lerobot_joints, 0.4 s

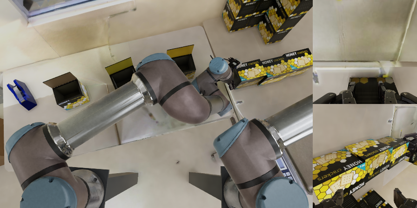R joints 31 -12 47 -92 -51 -77, 590 -766 217, 38 66 -65, -19 74 65, 88. L joints 38 3 52 -173 -99 18, 554 -392 50, 12 -48 -87, 97 25 0, 43. Camera 76 -2 1160, 30 3 -95, 0 -100 -3
{"right_j1.pos": 30.9, "right_j2.pos": -12.2, "right_j3.pos": 47.4, "right_j4.pos": -92.0, "right_j5.pos": -51.0, "right_j6.pos": -77.0, "right_grip.pos": 100, "left_j1.pos": 37.9, "left_j2.pos": 3.3, "left_j3.pos": 51.9, "left_j4.pos": -172.9, "left_j5.pos": -99.3, "left_j6.pos": 17.9, "left_grip.pos": 50}

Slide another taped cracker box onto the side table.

{"right_j1.pos": 30.5, "right_j2.pos": -14.2, "right_j3.pos": 49.2, "right_j4.pos": -91.5, "right_j5.pos": -51.2, "right_j6.pos": -77.5, "right_grip.pos": 100, "left_j1.pos": 38.4, "left_j2.pos": -1.7, "left_j3.pos": 59.1, "left_j4.pos": -175.1, "left_j5.pos": -99.5, "left_j6.pos": 18.4, "left_grip.pos": 100}
